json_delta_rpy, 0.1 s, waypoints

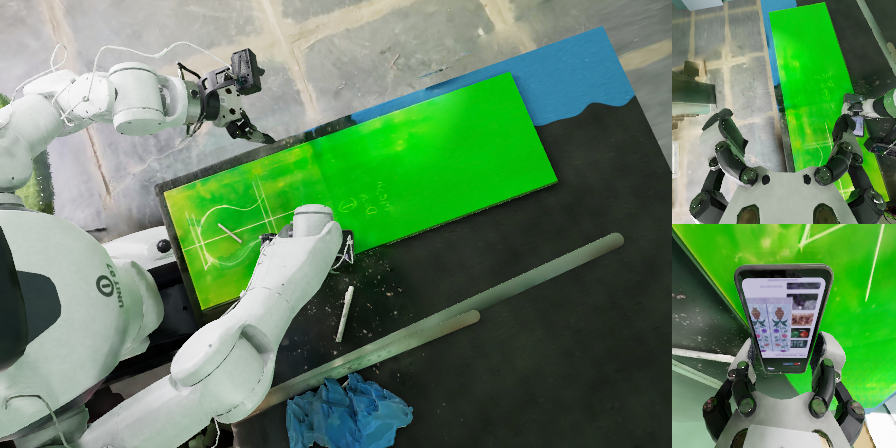R 456 -14 31, 0 1 -100, 33 94 0, 79. L 456 244 273, 81 -11 -58, -14 -99 0, 120. Camera 451 -128 1162, 5 13 -99, 94 -34 1

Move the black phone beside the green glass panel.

{"right": {"position": {"x": -38.9, "y": -46.6, "z": 4.0}, "rotation": {"roll": -0.1, "pitch": 0.0, "yaw": 5.7}, "grip": 0.51}}
